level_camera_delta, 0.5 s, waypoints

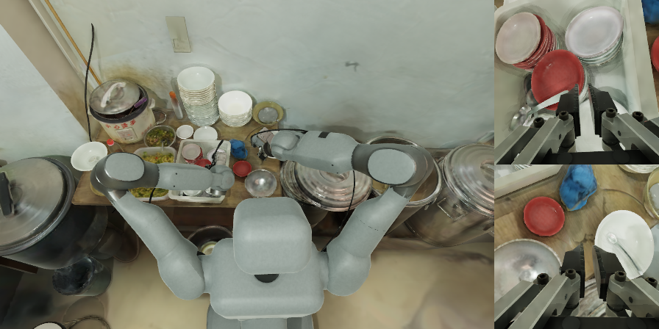R 47 967 661, -19 85 50, 58 -32 75, 12. L -173 1072 640, -24 78 58, 95 30 -2, 9. Camera 1189, -1 85 52, 100 1 0

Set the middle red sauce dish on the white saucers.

R500500500500500500499 L486545532500500500499
